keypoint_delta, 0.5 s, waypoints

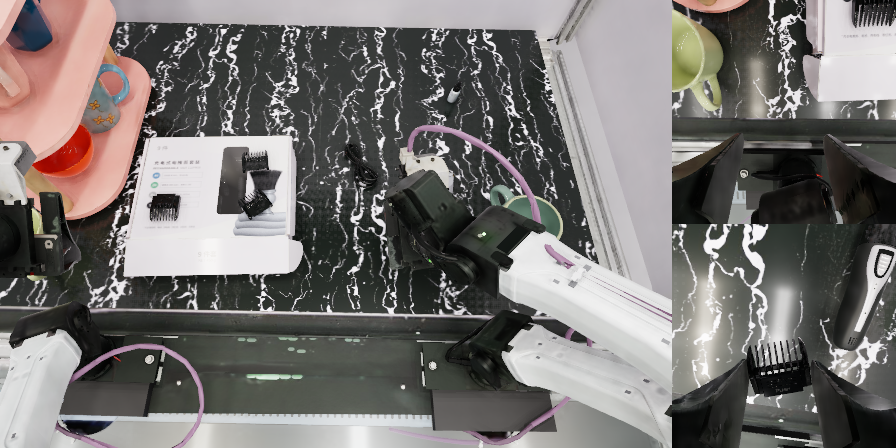R 127 638 277, -9 82 57, 99 0 16, 48. L -391 548 230, 0 82 57, 100 0 -1, 64. Camera 724, 1 90 45, 100 -1 0

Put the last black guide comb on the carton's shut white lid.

R328451556496507467402507473 L500500500504500500495500500
